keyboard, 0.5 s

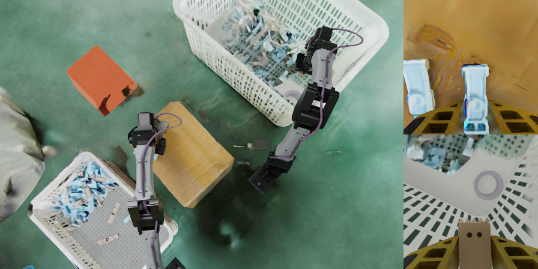R 417 1121 572, 5 98 20, 97 1 -26, 25. L -182 1207 270, 8 99 12, 95 -4 -30, 19. Camera 1506, 0 97 26, 100 0 0

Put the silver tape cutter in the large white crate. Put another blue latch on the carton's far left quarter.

R> x25 L> d1 s1 x19
